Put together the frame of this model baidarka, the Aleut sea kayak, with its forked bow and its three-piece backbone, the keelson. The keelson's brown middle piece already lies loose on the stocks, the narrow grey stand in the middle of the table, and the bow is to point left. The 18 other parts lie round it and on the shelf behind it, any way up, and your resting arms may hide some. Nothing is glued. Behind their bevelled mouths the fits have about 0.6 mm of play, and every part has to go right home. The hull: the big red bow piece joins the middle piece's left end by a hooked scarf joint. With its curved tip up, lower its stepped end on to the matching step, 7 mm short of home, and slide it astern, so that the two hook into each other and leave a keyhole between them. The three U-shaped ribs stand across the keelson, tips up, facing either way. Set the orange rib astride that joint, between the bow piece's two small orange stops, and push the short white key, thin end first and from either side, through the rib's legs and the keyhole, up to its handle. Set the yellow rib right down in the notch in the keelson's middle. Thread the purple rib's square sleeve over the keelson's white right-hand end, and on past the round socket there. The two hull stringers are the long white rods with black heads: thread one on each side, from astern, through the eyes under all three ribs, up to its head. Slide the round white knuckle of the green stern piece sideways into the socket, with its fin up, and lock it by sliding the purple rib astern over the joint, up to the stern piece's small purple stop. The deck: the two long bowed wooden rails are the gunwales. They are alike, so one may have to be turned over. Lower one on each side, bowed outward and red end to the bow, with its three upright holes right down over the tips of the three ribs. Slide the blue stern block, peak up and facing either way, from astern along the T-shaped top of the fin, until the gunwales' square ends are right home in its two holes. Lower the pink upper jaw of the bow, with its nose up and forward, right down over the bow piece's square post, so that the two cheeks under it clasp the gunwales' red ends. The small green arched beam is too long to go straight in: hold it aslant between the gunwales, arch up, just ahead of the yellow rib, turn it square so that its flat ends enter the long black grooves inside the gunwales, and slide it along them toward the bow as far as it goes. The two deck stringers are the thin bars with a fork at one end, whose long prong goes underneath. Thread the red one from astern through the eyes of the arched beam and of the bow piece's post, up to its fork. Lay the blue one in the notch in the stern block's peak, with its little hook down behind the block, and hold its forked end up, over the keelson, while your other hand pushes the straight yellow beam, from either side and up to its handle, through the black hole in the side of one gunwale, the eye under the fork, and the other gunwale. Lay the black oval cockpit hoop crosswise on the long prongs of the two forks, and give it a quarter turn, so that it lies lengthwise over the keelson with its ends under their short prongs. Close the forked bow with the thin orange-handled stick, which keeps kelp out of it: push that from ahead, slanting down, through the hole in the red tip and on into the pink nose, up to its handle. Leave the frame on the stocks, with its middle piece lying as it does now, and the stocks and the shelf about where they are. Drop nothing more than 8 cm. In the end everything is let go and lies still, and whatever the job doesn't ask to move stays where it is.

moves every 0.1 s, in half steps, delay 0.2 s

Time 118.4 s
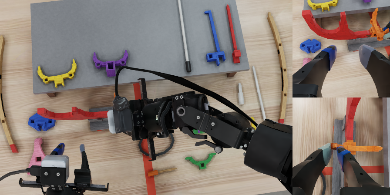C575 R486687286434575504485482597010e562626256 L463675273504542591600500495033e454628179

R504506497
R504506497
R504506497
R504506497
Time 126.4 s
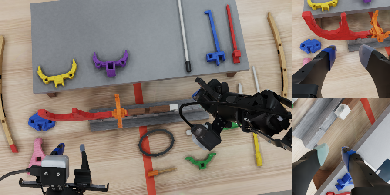C575 R531687301457583535428445542023e585614249 L463675273504542591600500495033e454628179

R562518520508478473500
R559522514504476472500
R560518518502476470500
R559514524504478472500e493500509
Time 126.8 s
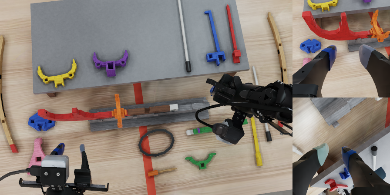C575 R542689305466588534412457523023e586613250 L463675273504542591600500495033e454628179

R535510513502488482500e494506501
R525510509500492486500
R528514502496488483500
R533512508498488482500
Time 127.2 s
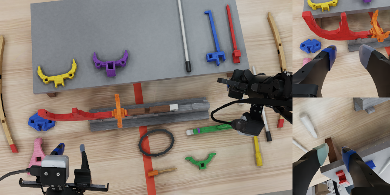C575 R551691309477592533404472510023e585612252 L463675273504542591600500495033e454628179

R523506509500492488500
R512512504499494492500
R510514503499494492500
R510516503499494492500
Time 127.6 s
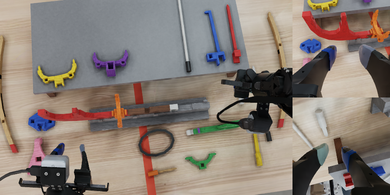C575 R556693311483594530402482504023e584612253 L463675273504542591600500495033e454628179

R512514504499496494500
R510514503499496494500
R512514504499496492500
R506510503
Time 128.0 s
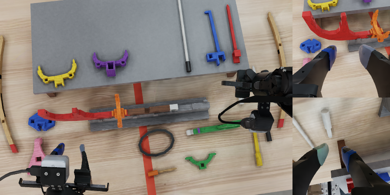C575 R557695312487595529401486500023e582613255 L463675273504542591600500495033e454628179

R504506501
hold
hold
hold
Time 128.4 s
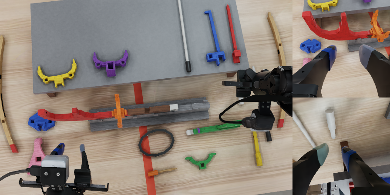C575 R558696312489595529401488499023e581614256 L463675273504542591600500495033e454628179

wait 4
R500512502505498505500
R497522504509496509500
R502528500509498509500
R503524496505500507500
R502518498
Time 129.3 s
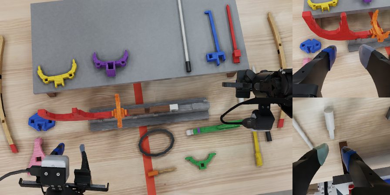C575 R558698313484593533401485495023e580615255 L463675273504542591600500495033e454628179

R500516500
R500518500
R500518500
R500518498498500498500
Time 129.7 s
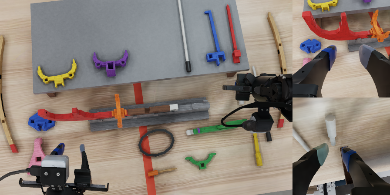C575 R558702313482592534402483495023e578617255 L463675273504542591600500495033e454628179

R502512498
R500506498500500500478
R502502498500500500478
R502502498500500500491
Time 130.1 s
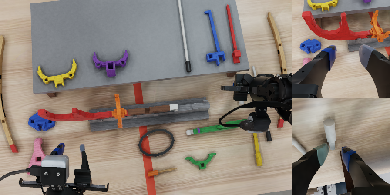C575 R558704314483592534402483495017e575618256 L463675273504542591600500495033e454628179

R502502498500500500494
R500502498500500500494
R500502498500500500494
hold
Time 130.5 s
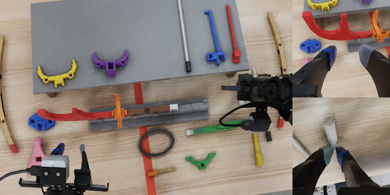C575 R558704314482592534402483495007e576618256 L463675273504542591600500495033e454627179

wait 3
R499472496 L508492503494500487493
R499442496 L517482508485502474493
R498448500 L515478510490502481495
R479452503497504520494 L515476510490502483500
R464450497493508535494 L521478511483502474500
R460448497493508539494 L522466515484502470500
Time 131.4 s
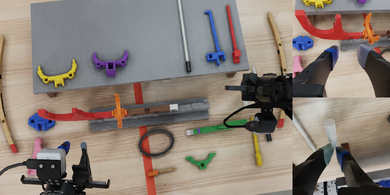C575 R558698312482593533402482495007e582614254 L466673273511549587599486496027e453627180

R460454495493506537494 L522466517486502470500
R455460490491506537494 L522468515486502470500
R455462490491508537494 L520468517484502470500
R453464492491508539494 L518468516484502472500
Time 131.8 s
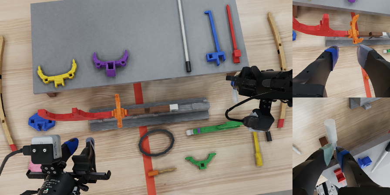C575 R550689311460587529410457502007e585612252 L471669275523556579593464498027e453629182

R451466490491506539494 L518468516484500472500
R453466490491506537494 L520470515484500470500
R453466490491506537494 L520470515484500470500
R451464490491506539494e496518483 L520470517482500469500
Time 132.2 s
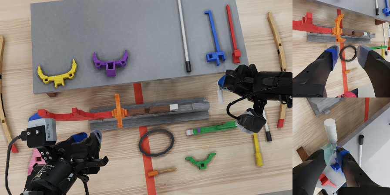C575 R541682309439575527425435511007e586613250 L476663277537560571583444504027e452632187

R449464487491506539494e494522483 L520468517482500469500
R449464489491508539494 L520470517482500469500
R449464489491508539494 L520474515482500469500
R447464489493506539494 L522472515482500467500
